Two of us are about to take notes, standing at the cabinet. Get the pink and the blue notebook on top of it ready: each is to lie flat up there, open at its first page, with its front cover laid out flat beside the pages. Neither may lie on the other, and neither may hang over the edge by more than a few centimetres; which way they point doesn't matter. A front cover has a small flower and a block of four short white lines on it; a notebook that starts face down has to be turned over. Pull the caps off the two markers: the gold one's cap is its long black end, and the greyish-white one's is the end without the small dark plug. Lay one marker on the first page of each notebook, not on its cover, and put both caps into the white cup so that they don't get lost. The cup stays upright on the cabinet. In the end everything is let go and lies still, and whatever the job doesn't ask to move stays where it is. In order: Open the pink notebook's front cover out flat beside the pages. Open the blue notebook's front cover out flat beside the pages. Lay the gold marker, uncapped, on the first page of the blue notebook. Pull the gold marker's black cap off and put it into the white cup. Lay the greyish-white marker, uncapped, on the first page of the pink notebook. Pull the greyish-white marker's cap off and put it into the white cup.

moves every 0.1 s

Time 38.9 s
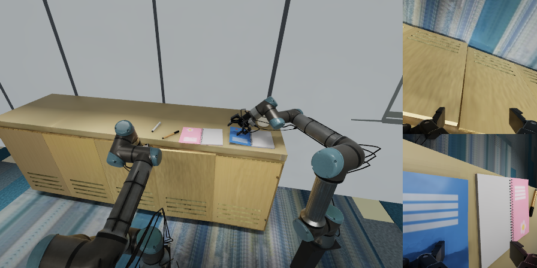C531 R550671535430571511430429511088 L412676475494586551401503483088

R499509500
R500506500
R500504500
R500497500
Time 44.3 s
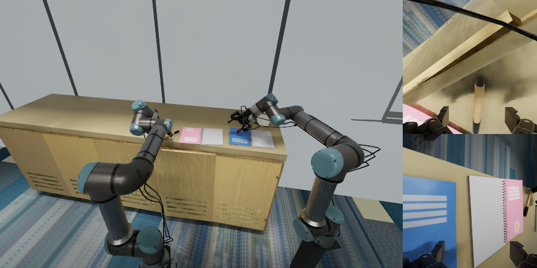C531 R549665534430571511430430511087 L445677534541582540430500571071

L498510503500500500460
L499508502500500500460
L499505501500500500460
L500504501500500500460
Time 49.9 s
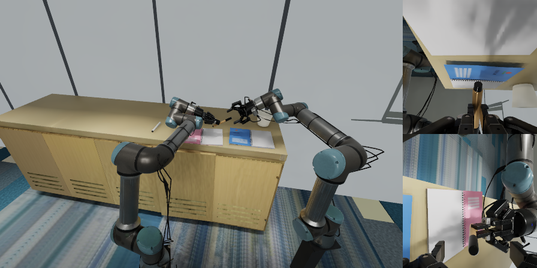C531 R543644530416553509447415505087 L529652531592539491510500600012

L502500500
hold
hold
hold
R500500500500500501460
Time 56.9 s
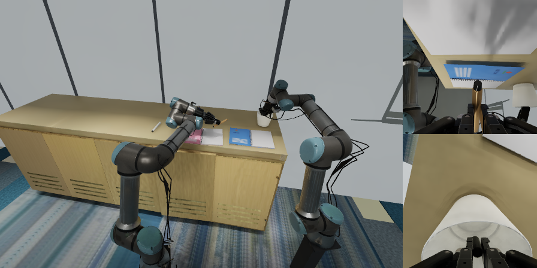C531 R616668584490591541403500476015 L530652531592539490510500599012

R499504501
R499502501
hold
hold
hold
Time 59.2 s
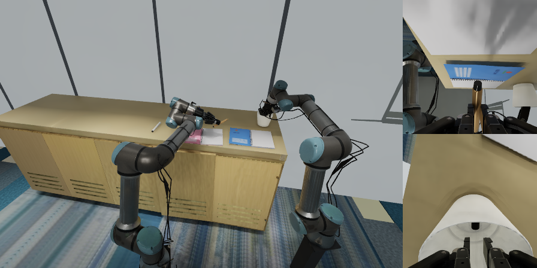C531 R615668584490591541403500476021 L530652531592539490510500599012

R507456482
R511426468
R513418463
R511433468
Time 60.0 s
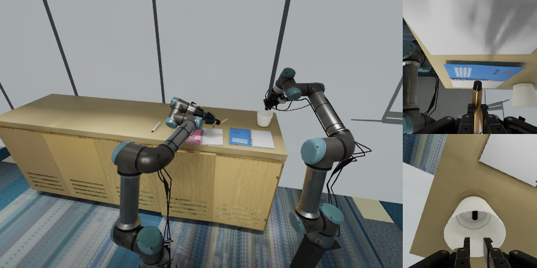C531 R619647575490591541403500476021 L530652531592539490510500599012

R501496498
R501497499
R501498499
hold
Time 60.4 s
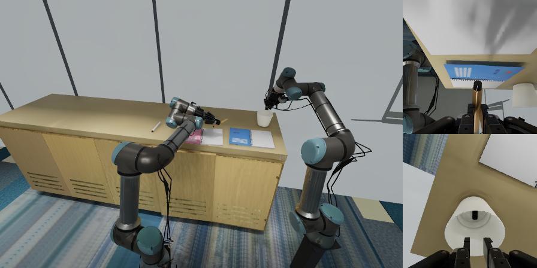C531 R619647574490591541403500476021 L530652531592539490510500599012

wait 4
L503502500499500501490
L511506502498499504490
L524514504496497509490
L539522506494494514490
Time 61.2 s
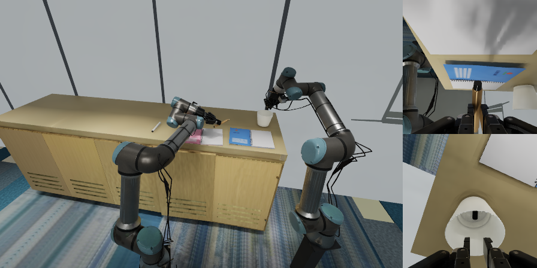C531 R619647574490591541403500476021 L532653531591541491509502600012

L555531508491491518490
L569537508490488522490
L580541508490485525490
L588543507491481527490
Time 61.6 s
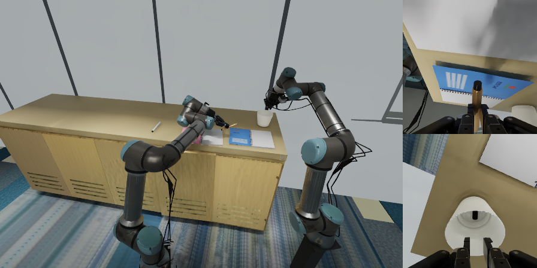C531 R619647574490591541403500476021 L547661533583556495500510599012

L594542504492478528490
L597538501494475527490
L598533497497473525490
L596527493500471522490
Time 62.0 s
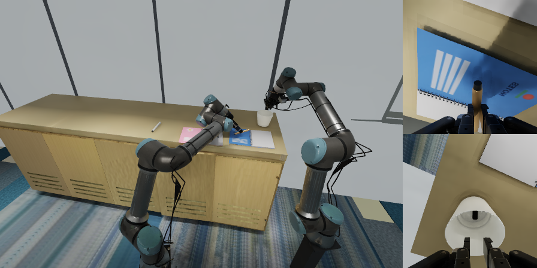C531 R619647574490591541403500476021 L567670534570571504481514597012

L591520489502471519490
L585514486504472515490
L577508484506474511490
L566503484506477508490
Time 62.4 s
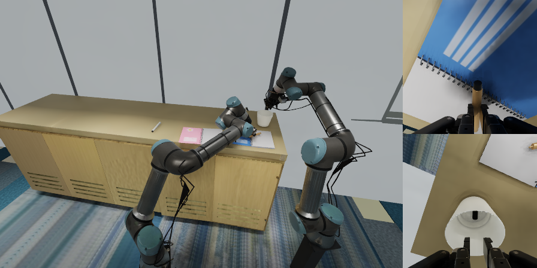C531 R619647574490591541403500476021 L590674531554581522455506589012

L554500485506481506490
L539499488505486504490
L525500492503491502490
L515501495502495501490
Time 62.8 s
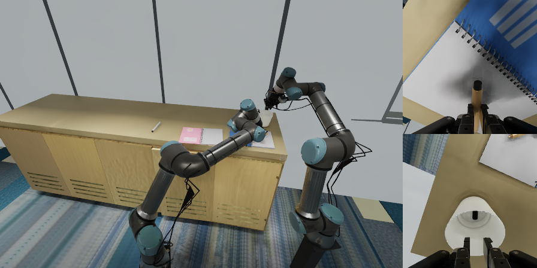C531 R619647574490591541403500476021 L601674528547582532443501582012

L508501498
L504502499
L502501500
L502501500
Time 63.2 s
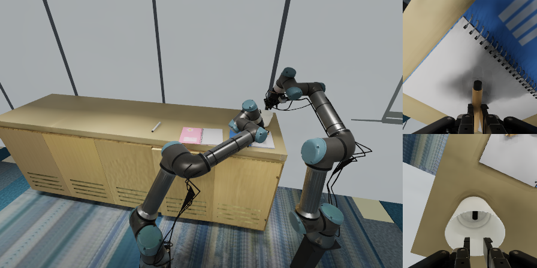C531 R619647574490591541403500476021 L602674527547582533442500582012

L501501501
L501502501
L501502501
L501502501
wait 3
L501502500
L501503500
L500504500
L500505500
L500506500
L500505500
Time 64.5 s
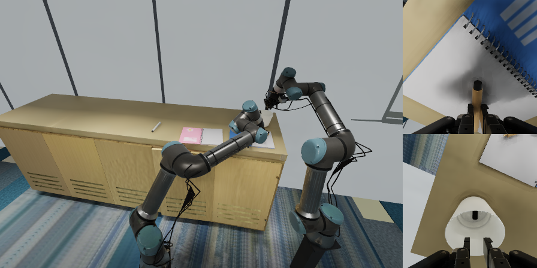C531 R619647574490591541403500476021 L602675528547582533442500582012

L500505500
L500504500
L499504500
L499503499
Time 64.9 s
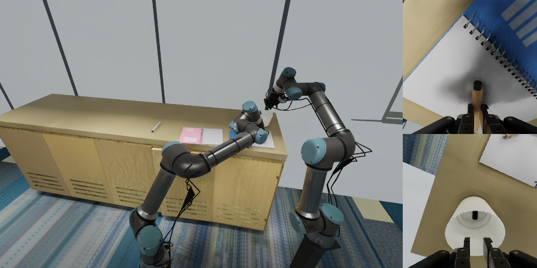C531 R619647574490591541403500476021 L603676528547582533442500582012

L499503499
L499503499
L499502499
L499502499
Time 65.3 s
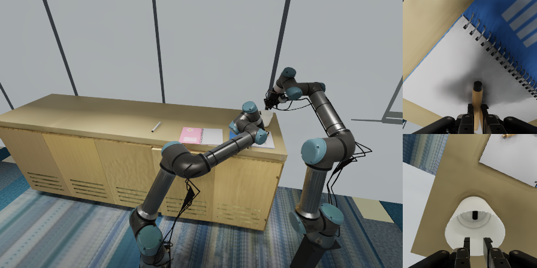C531 R619647574490591541403500476021 L603676528547582534442500582012

L499502499
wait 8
R500499500500500500540 L499501499499500501540
R500498500500500500540 L499499499499500501540
R499492499500500500540 L498494498499500501540
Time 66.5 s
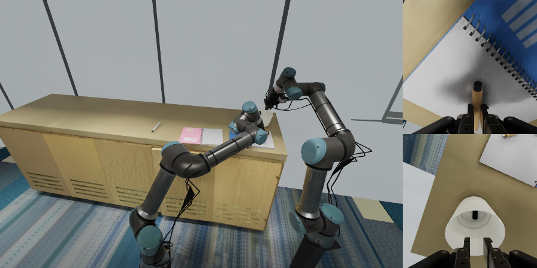C531 R619646574490591541403500476025 L602676527547582533442500581015

R497487498500500500540 L497488498500500500540
R496482497500500500540 L497483497500500500540
R495479496500500500540 L496480496500500500540
R496482496500500500530 L496482496500500500540
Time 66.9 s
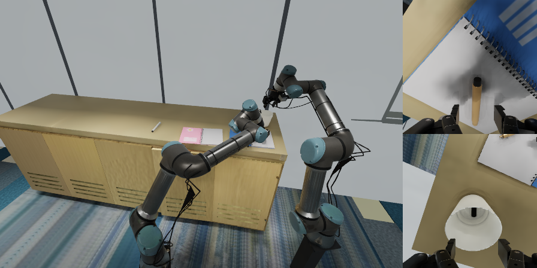C531 R618643574490591541403500476063 L602673527546582533442500582053

R497487497500500500526 L497486497500500500536
R498492498500500500523 L497490498500500500533
R499496499500500500513 L498493499500500500522
L499495499500500500508
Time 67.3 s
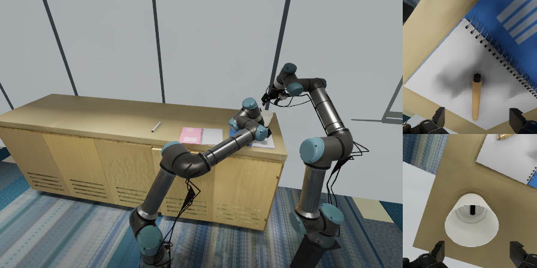C531 R618640573489591541403500476087 L601671527546582533442500582088

L499496499
L499498499
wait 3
L491499506500499500500
L467500525500496501500
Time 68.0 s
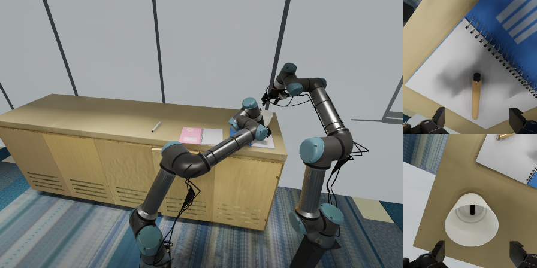C531 R618640573489591541403500476087 L601670527546582533442500582088

L429500551499491502500
L382501579498486503500
L394502569498487503500
L356503582498483504500
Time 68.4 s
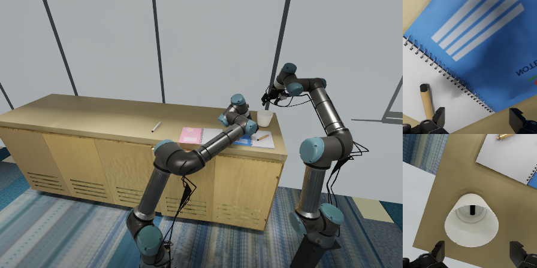C531 R618640573490591541403500476087 L580671541542583536435499576088

L387503560498487503500
L345504570497483503500
L378503552498487502500
L332504558497482503500
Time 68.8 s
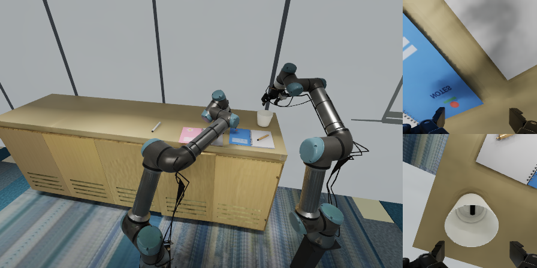C531 R618640573490591541403500476087 L548671557535585539426499567088

L368503542498486502500
L399503529498489502500
L361504529497485502500
L391504520497489502500
